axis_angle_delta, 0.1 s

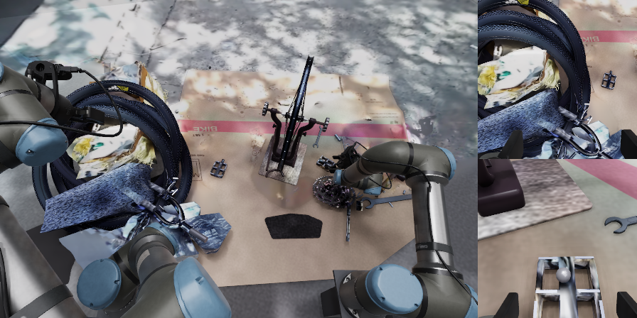R 712 -487 48, 46 57 -68, 77 -64 -1, 87. L 373 441 766, 48 -1 -88, 0 -100 2, 88. Camera -101 22 1313, 55 0 -84, 1 -100 0

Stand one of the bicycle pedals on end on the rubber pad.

right position: 0.8 1.0 -2.1; gripper: 8.6
